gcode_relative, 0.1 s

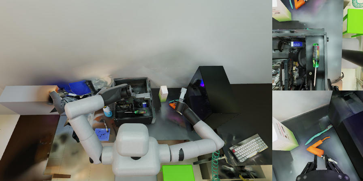R 478 -406 170, 53 -24 -81, -42 -91 0, 18. L 365 15 309, 1 -17 -99, -100 -6 0, 46. Camera -120 5 1346, 53 -1 -85, -2 -100 0

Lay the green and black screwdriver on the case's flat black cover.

M2
